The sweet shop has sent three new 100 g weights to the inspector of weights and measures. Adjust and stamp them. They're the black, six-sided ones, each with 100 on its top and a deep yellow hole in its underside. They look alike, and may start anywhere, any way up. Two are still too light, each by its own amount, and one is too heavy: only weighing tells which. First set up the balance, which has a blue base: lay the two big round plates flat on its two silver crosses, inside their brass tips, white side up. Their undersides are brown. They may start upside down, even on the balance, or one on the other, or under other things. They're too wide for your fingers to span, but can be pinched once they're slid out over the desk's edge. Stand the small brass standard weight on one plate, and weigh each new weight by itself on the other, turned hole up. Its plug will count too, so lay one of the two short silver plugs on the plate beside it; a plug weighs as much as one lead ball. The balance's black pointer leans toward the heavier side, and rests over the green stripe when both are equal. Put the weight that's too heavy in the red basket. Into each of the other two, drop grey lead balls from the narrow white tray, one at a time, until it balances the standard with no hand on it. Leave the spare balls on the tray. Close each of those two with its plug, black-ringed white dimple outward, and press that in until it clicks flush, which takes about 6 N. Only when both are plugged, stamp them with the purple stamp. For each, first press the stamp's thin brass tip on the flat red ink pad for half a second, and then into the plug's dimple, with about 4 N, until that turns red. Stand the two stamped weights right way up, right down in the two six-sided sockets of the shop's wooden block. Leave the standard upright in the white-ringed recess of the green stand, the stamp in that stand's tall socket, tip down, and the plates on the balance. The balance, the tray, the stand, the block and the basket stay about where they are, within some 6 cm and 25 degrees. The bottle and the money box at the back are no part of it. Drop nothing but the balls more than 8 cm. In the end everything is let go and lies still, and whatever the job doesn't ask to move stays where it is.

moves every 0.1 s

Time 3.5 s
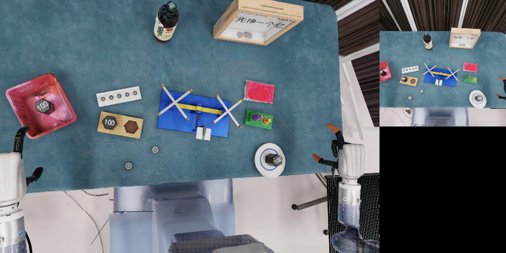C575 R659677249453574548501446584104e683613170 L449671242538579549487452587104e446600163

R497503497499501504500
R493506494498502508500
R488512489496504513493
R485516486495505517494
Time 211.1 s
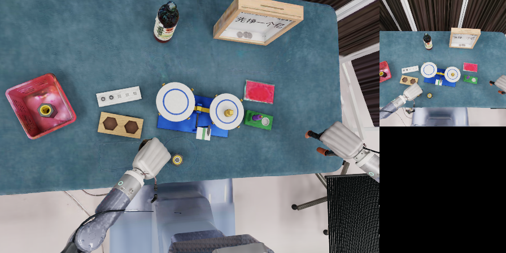C575 R657683248482597481428500569051e668586206 L522705236508599489578500563000e453627161

L500504499
hold
hold
hold
L501503500
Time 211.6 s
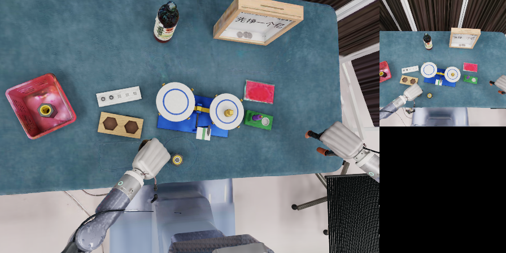C575 R657683248482597481428500569051e668586206 L522706236508599489578500563000e454628161

L501506500
L500507499
L500507500
L499505499
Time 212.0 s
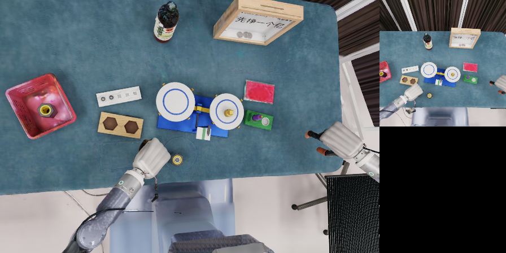C575 R657683248482597481428500569051e668586206 L523707236509599489578500563000e455630160

L499503499
L498502499
L498502499
L498502499
L499502500
L499502500
L499502499
L499502499
L499502499
R490500505 L497495500
R480500509 L496488501
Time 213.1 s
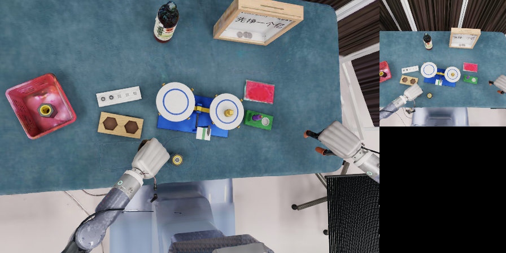C575 R654683249482597481428500569051e667585207 L522707236508599489578501563000e454629160

R471499514 L490483503499499499500
R468500515 L484482504
R469500514500501500500 L481483505499498499500
R469501514499501500496 L477485505
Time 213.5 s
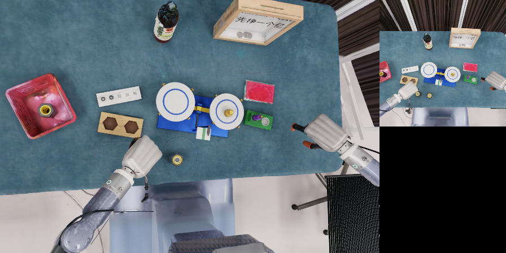C575 R642684254482597481429500570051e662582211 L515700237510599487577501564000e451623159

R467500515 L472485506499498498500
R466500515 L468487507498497498500
R466501514 L469487506498498498500
R466502514500501501500 L469486507499498498500
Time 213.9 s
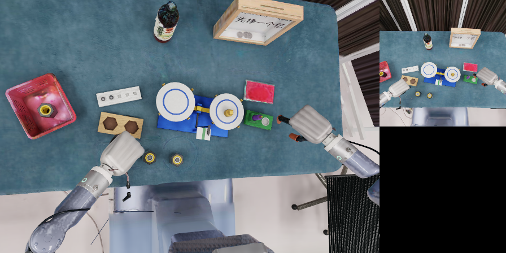C575 R629684260482597482429500570051e657580215 L502695240512598486575500567000e450619155

R466502514 L470486507499498498500
R465502513499500501494 L470486507498498498500
R465502513499500500494 L469486507498498498500
R465502513 L470486507
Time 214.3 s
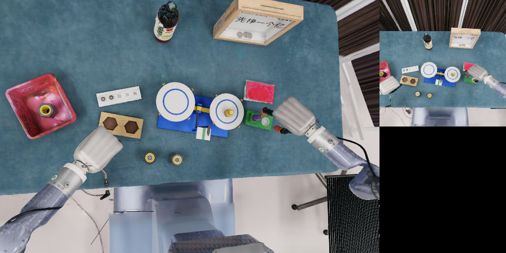C575 R615684266482597482430500571045e650580219 L488690242515597483572501569000e449615154

R465502512 L471485507499498499500
R465503513e486504509 L471485507499498498500
R466503512e486505509 L472486507499498498500e499498506
R468505509 L480489506
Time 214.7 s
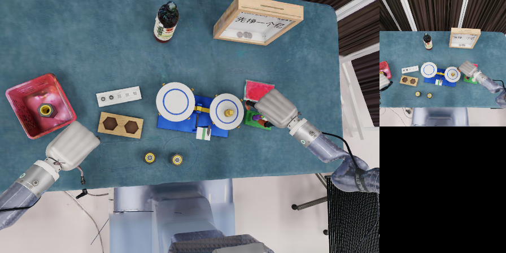C575 R602685271482597481430500571045e644581222 L475685244518597482570501572000e448613156

R472507507500501500500 L487492505
R476508504 L492494503500500499500
R481506502 L493495503
R485504502 L495496502
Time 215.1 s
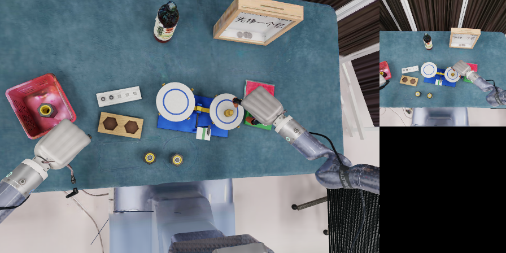C575 R593688273481597482431500572045e638583225 L471684244518597482570500572000e448613157

R488504502 L498496502
R490504501 L501497502
R492504500 L502498502
R493503501 L502498501
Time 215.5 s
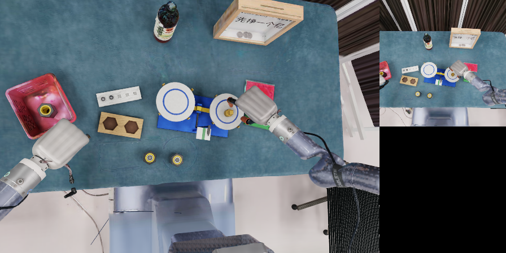C575 R590690273481596481431501572045e636585226 L471683245518597482570500572000e448612158

R493503501 L502498501
R492503501 L502498501
R493503500 L501498501
R495501500
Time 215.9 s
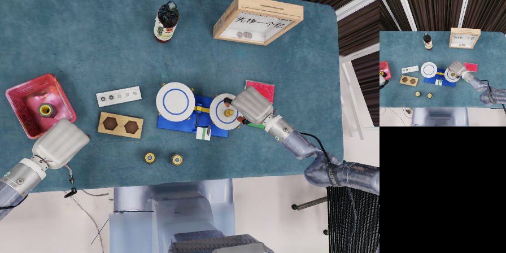C575 R588691273482596481430501572045e634586227 L471683245518597482570500572000e448612158

R498500501
hold
hold
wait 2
R499506500
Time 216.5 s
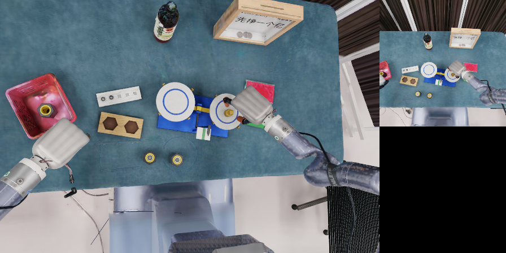C575 R587691273481597482430500572045e634587227 L471683245518597482570500572000e448612158

R499511499500499500500
R499512498
R500509499500499500500
R500508500
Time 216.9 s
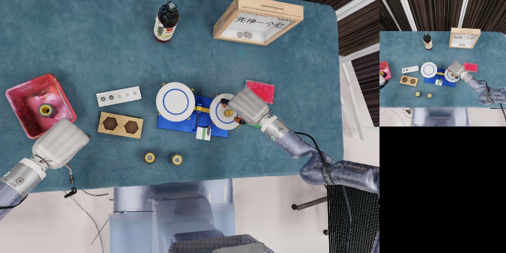C575 R587695273482597481429500571045e634590228 L471683245518597482570500572000e448612158

R500508500
R500508499500499500500
R501507499
R501505499500500500483
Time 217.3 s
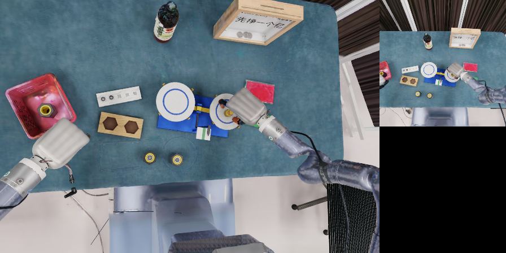C575 R586698273482597481429500570039e634593228 L471683245518597482570500572000e448612158

R501504499500500500483
R501502500500500500471
R501501500500500500477
R501501500500500500481
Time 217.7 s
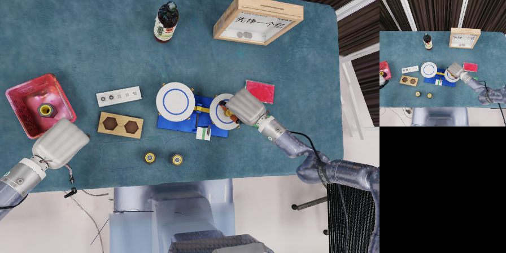C575 R586698273482597481428500570024e634594228 L471683245518597482570500572000e448612158

R501501500500500500481
R501501500500500500481
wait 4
R501493500
R501486500
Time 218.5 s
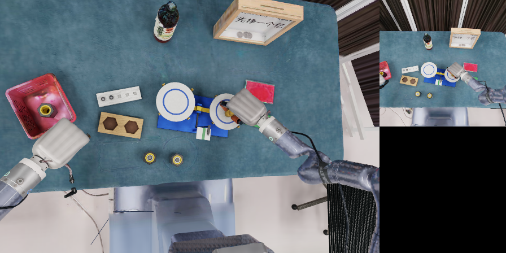C575 R587697272482596481428500570024e634592228 L471683245518597482570500572000e448612158

R508479499500502500490
R516477498
R527484497501504500490
R533491496501505500490
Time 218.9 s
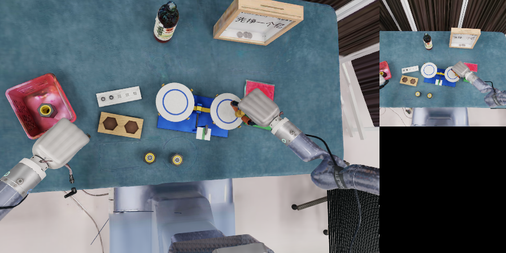C575 R595691271481596482431500573024e639586225 L471683245518597482570500572000e448612158

R531496495500505500490
R530497495500504501490
R532498494501505501490
R534499494501505500490
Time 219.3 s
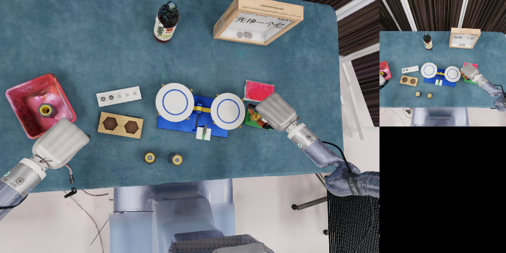C575 R608691269480596483436500577024e646585222 L471683245518597482570500572000e448612158

R532502495500505500490
R533505497501505500490
R532507498501505500490
R527514499500504500490
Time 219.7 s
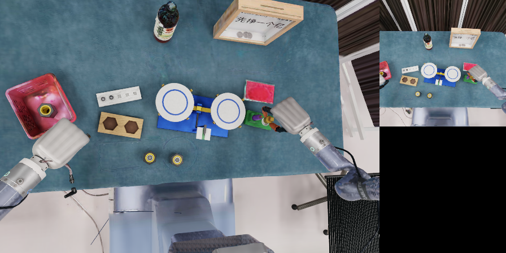C575 R621694267479596484442500581024e652588220 L471683245518597482570500572000e448612158

R524521500500504500490
R520522499501504500490
R513521500501503500490
R507520501
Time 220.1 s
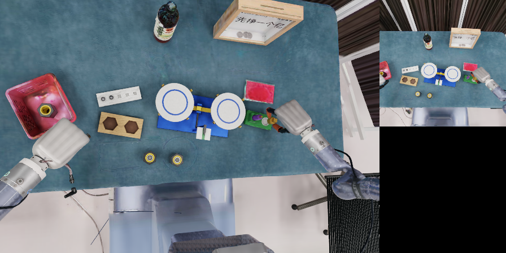C575 R629703267479597486446501584024e656597219 L471683245518597482570500572000e448612158

R504517501500502501490
R503513501
R502509502
R501506502
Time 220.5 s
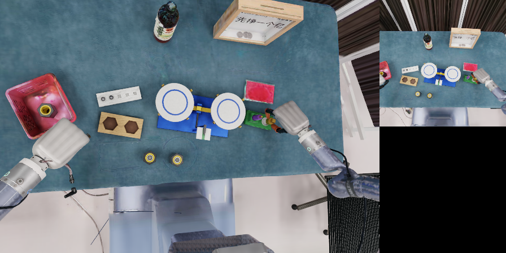C575 R631708267478596486448501585024e656602219 L471683245518597482570500572000e448612158

R500505501
R499506501
R499506501501501500490
R499505502
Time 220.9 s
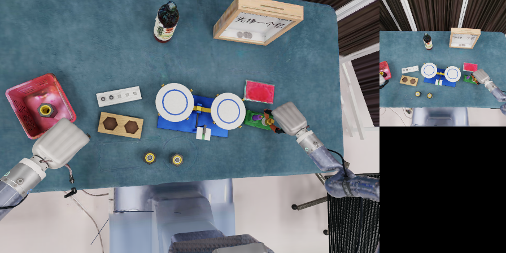C575 R632711267478597486448501585024e656605218 L471683245518597482570500572000e448612158

R499505502
R499502502
R498500501
R498498502
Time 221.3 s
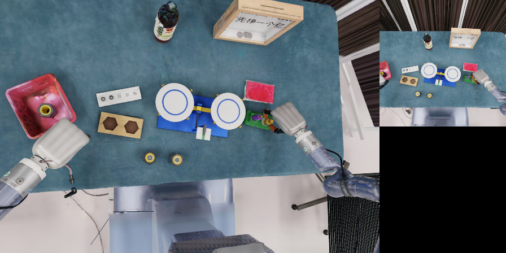C575 R632712267478597486448501586024e656607218 L471683245518597482570500572000e448612158

R498498502
R498498502
R498498502
R499499502
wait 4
R499501500
R499502499500500501490
R499503499
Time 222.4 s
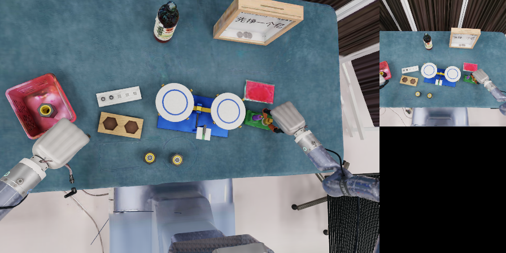C575 R631712268477596487448500586024e656607218 L471683245518597482570500572000e448612158

R500504499
R500504499
R501504499
R501505499
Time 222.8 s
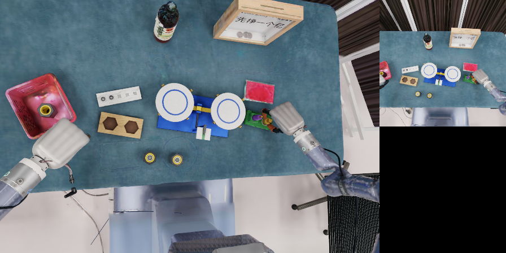C575 R631714268477596487448499586024e656609218 L471683245518597482570500572000e448612158

R500505499
R500503499
hold
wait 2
R501501499499500500514
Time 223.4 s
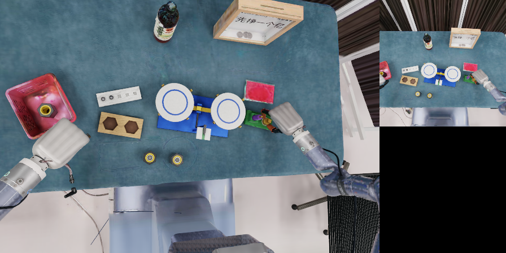C575 R631715268477596486448500586024e656610218 L471683245518597482570500572000e448612158

R500500499499500500506
hold
hold
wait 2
R501499500500500500515
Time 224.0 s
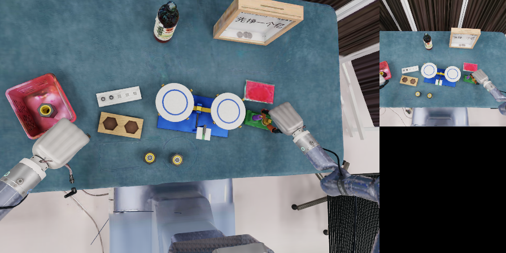C575 R631715268477596486448500586026e656609218 L471683245518597482570500572000e448612158

R501498500500500500515
R500499500500500500509
hold
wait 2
R500492500
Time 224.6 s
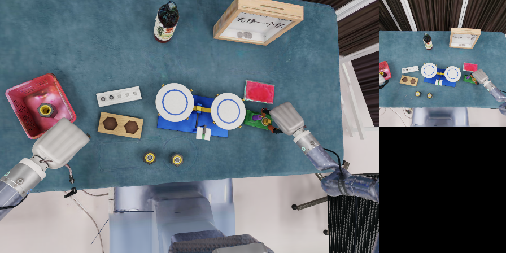C575 R631714268477596486448500586033e656608218 L471683245518597482570500572000e448612158

R501484500501500499500
R502477502505498496500
R500475502508496494500
R497479502511494492500
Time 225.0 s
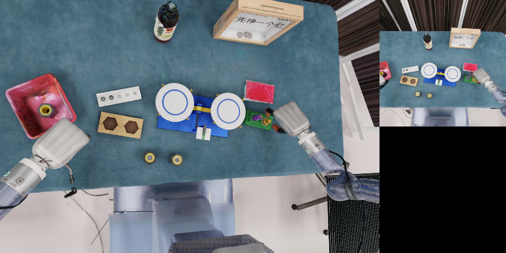C575 R631705268485599494444496583033e657603218 L471683245518597482570500572000e448612158

R496483502512493491500
R495486500512492491500
R495487501513492490500
R493489499513492490500
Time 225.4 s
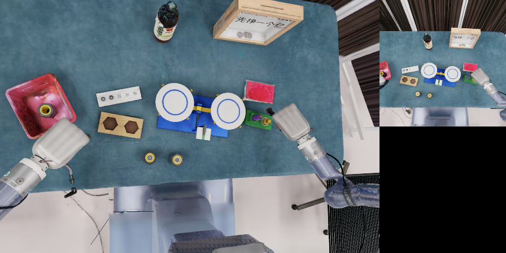C575 R630699269500599514433490573033e657603218 L471683245518597482570500572000e448612158

R492490497513492491500
R491492496513492491500
R491493495513492490500
R490495494512492490496
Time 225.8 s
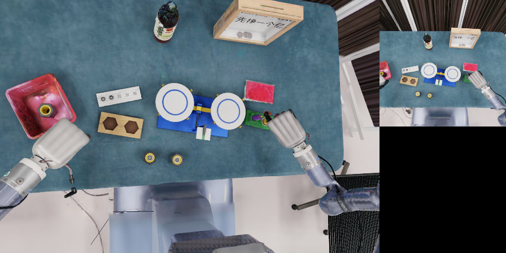C575 R626694269512593535422487562033e656609218 L471683245518597482570500572000e448612158

R490497493512492491500
R489499493513492491500
R490501493513492490500
R488502494513492490500
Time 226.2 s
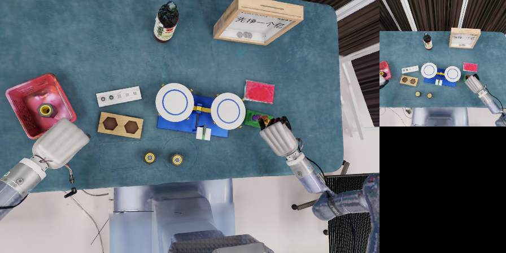C575 R623693266520581555414488549033e655617217 L471683245518597482570500572000e448612158

R488502495513492490500
R488504496513492490500
R489506498513492490500
R492509500511493491500
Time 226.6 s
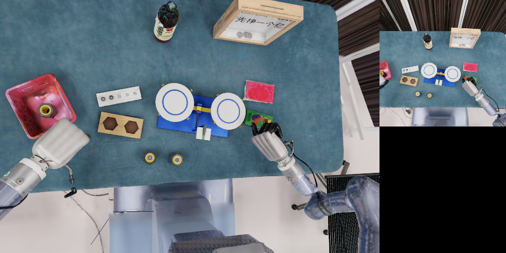C575 R618694266524565572407493537033e652626214 L471683245518597482570500572000e448612158

R495510501508494493500
R497508502506495494500
R497506502505496495500
R498507501505497496500
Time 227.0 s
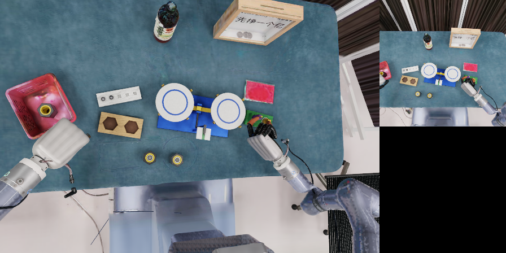C575 R617697267524555580405497530033e651631212 L471683245518597482570500572000e448612158

R499508501505497496500
R500508501504497496500
R500505500502499498500
R500503499
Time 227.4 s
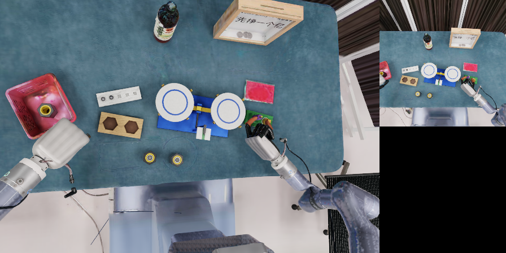C575 R617699267524551583404500528033e650635210 L471683245518597482570500572000e448612158

hold
hold
hold
R501508503
R502514506
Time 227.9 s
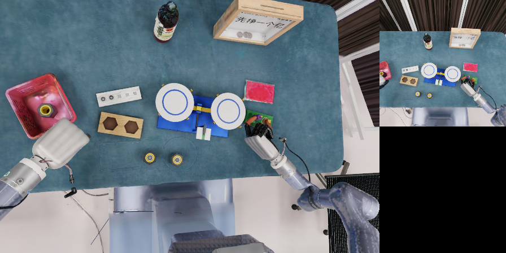C575 R617701268524551583404500528033e650636209 L471683245518597482570500572000e448612158

R503517507
R503517507501501500500
R502511504501501499486
R500505501500501499486
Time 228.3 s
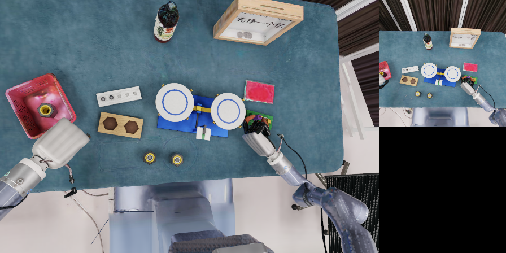C575 R618706270525550583404500529022e648642205 L471683245518597482570500572000e448612158

R500501501500500500478
R499500501500500501484
R499500500500500500487
R500500500500500500487
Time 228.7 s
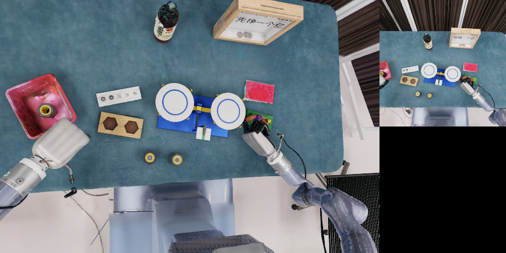C575 R618706271525550583404500529017e648642205 L471683245518597482570500572000e448612158

R500500500500500500487
R500491500
R500482500
R500476502
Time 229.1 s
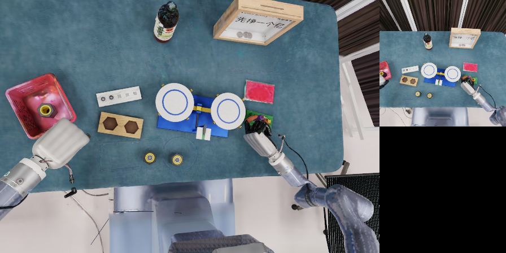C575 R618702270525550583404500529017e649638208 L471683245518597482570500572000e448612158

R501476502
R501485501
R500495501
hold
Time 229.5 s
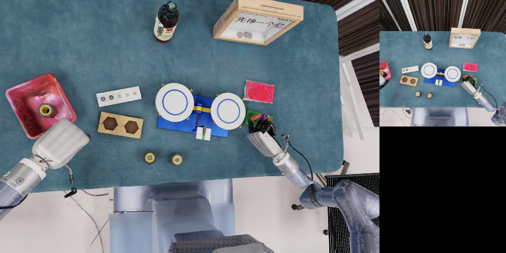C575 R618698271525550583404500529017e650632211 L471683245518597482570500572000e448612158

hold
R501498497496500502490
R502496494493501504490
R504494492489503506490
R505495489486503508490
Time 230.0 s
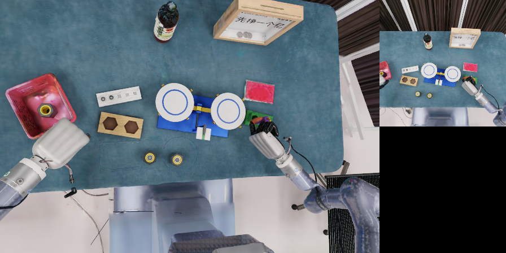C575 R619697267523563574405497532017e652627214 L471683245518597482570500572000e448612158

R506497489485503508490
R507499489485503508490
R506502490485503508490
R507504490485504508490
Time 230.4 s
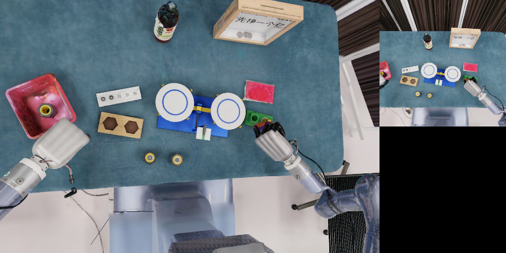C575 R621697263517581556408493538017e654619216 L471683245518597482570500572000e448612158

R507506490484503508490
R507507490485503507490
R508506491485503507490
R507507491484503508490
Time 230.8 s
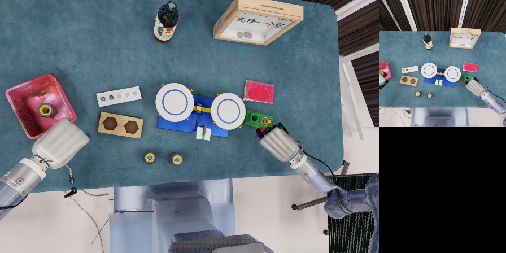C575 R623701258507594534411491544017e656613217 L471683245518597482570500572000e448612158

R508507492485503507490
R507508491486503507490
R508508492486503507490
R508508492485503507490
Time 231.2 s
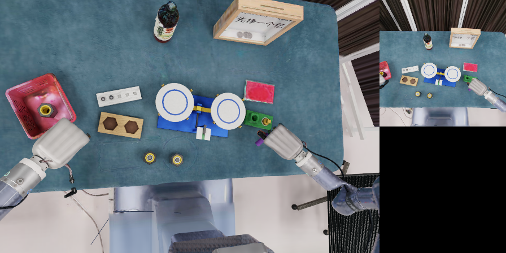C575 R626704254496599510414492551017e656609218 L471683245518597482570500572000e448612158

R508508492485503507490
R508509492486502507490
R508509492486502507490
R509510491485503507490
